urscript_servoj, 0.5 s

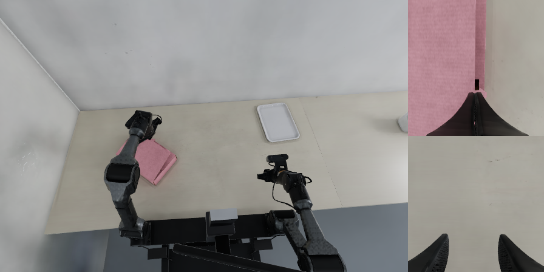R joints -3 50 -27 4 45 -4, 193 -298 158, 44 0 -90, 0 -100 -1, 47. L joints -10 112 -92 9 66 -63, 427 266 155, 17 12 -98, 77 -63 6, 0. Camera -99 27 1070, 49 -3 -87, -7 -100 0
servoj([-0.0453, 0.8648, -0.4722, 0.0725, 0.7919, -0.0759]) # right
rq_move(134) # right
servoj([-0.1721, 1.9555, -1.6102, 0.1566, 1.1549, -1.0926]) # left
rq_move(255) # left

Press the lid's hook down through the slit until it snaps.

rq_move(132) # right
servoj([-0.1810, 2.0659, -1.6531, 0.1613, 1.1612, -1.0994]) # left
